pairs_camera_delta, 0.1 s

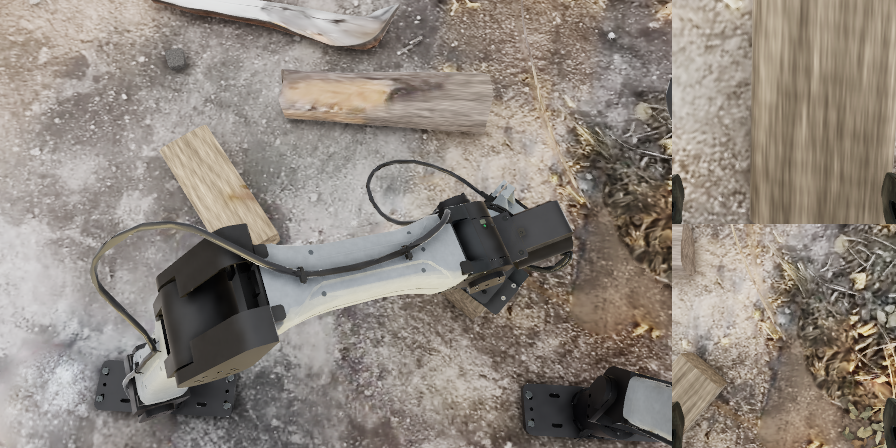R 427 -86 517, 1 -15 99, 100 3 0, 98. L 184 51 697, 21 8 97, 75 62 -21, 98. Camera 768, 0 -34 -94

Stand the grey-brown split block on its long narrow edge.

L: position x=+15 y=+5 z=+3 rotation rx=-0.5 ry=+0.8 rz=+0.7
